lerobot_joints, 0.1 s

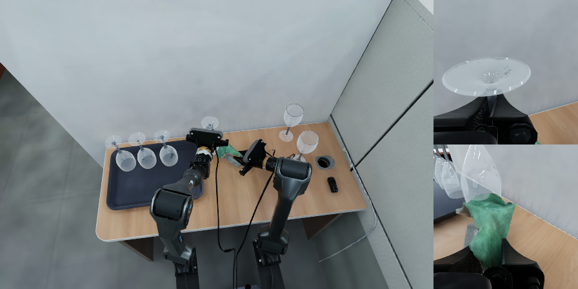R joints -24 114 -44 -84 -60 28, 385 -100 63, 58 70 -41, 77 -64 -1, 25. L joints -23 97 -44 -11 -36 9, 451 7 198, 95 -25 -19, -26 -96 -2, 7. Camera -173 26 1047, 54 -4 -84, -11 -99 -3
{"right_j1.pos": -24.4, "right_j2.pos": 114.3, "right_j3.pos": -43.7, "right_j4.pos": -84.3, "right_j5.pos": -59.8, "right_j6.pos": 27.9, "right_grip.pos": 25, "left_j1.pos": -23.1, "left_j2.pos": 96.7, "left_j3.pos": -44.2, "left_j4.pos": -11.2, "left_j5.pos": -36.4, "left_j6.pos": 8.9, "left_grip.pos": 7}

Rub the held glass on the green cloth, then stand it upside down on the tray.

{"right_j1.pos": -24.4, "right_j2.pos": 114.4, "right_j3.pos": -44.0, "right_j4.pos": -84.7, "right_j5.pos": -60.2, "right_j6.pos": 28.0, "right_grip.pos": 0, "left_j1.pos": -36.9, "left_j2.pos": 100.3, "left_j3.pos": -49.4, "left_j4.pos": -55.4, "left_j5.pos": -47.7, "left_j6.pos": 36.1, "left_grip.pos": 0}
